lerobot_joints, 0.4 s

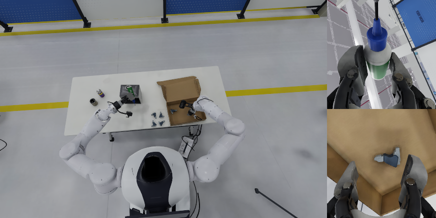R joints 5 -38 -28 -80 -16 -27 41, 476 -302 76, 15 22 -97, 88 -48 3, 72. L joints 27 -34 -13 -83 140 31 14, 553 150 301, 55 -83 1, 45 29 -85, 36. Camera 2 -45 1335, 38 -3 -93, -8 -100 -1
{"right_j1.pos": 4.9, "right_j2.pos": -37.7, "right_j3.pos": -28.1, "right_j4.pos": -79.7, "right_j5.pos": -16.2, "right_j6.pos": -27.4, "right_j7.pos": 40.9, "right_grip.pos": 60, "left_j1.pos": 27.2, "left_j2.pos": -34.0, "left_j3.pos": -12.6, "left_j4.pos": -83.2, "left_j5.pos": 139.6, "left_j6.pos": 31.3, "left_j7.pos": 13.6, "left_grip.pos": 30}

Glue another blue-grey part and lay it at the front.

{"right_j1.pos": 2.8, "right_j2.pos": -37.8, "right_j3.pos": -28.1, "right_j4.pos": -75.7, "right_j5.pos": -15.1, "right_j6.pos": -28.1, "right_j7.pos": 38.9, "right_grip.pos": 60, "left_j1.pos": 27.2, "left_j2.pos": -34.0, "left_j3.pos": -12.6, "left_j4.pos": -83.2, "left_j5.pos": 139.6, "left_j6.pos": 31.3, "left_j7.pos": 13.6, "left_grip.pos": 19}
